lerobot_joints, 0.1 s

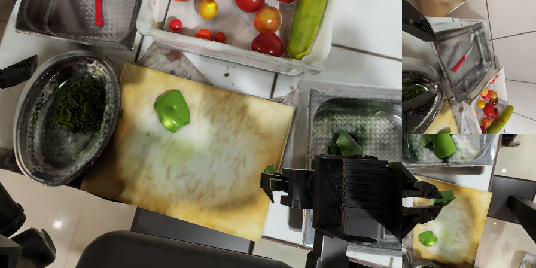R joints 60 -114 -53 -146 20 -20 57, 237 -114 142, 8 25 -96, -22 95 23, 14. L joints 3 7 48 -130 -31 47 -91, 374 444 134, 76 -30 -58, -37 -93 1, 103. Camera 168 5 770, 19 5 -98, 27 -96 0
{"right_j1.pos": 59.6, "right_j2.pos": -114.4, "right_j3.pos": -53.3, "right_j4.pos": -146.4, "right_j5.pos": 20.5, "right_j6.pos": -20.4, "right_j7.pos": 57.4, "right_grip.pos": 14, "left_j1.pos": 3.5, "left_j2.pos": 7.2, "left_j3.pos": 47.8, "left_j4.pos": -129.9, "left_j5.pos": -31.1, "left_j6.pos": 47.5, "left_j7.pos": -91.2, "left_grip.pos": 100}

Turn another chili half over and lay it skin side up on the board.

{"right_j1.pos": 62.2, "right_j2.pos": -116.0, "right_j3.pos": -54.3, "right_j4.pos": -144.3, "right_j5.pos": 21.1, "right_j6.pos": -20.7, "right_j7.pos": 49.5, "right_grip.pos": 11, "left_j1.pos": 3.5, "left_j2.pos": 7.2, "left_j3.pos": 47.8, "left_j4.pos": -129.9, "left_j5.pos": -31.1, "left_j6.pos": 47.5, "left_j7.pos": -91.2, "left_grip.pos": 100}
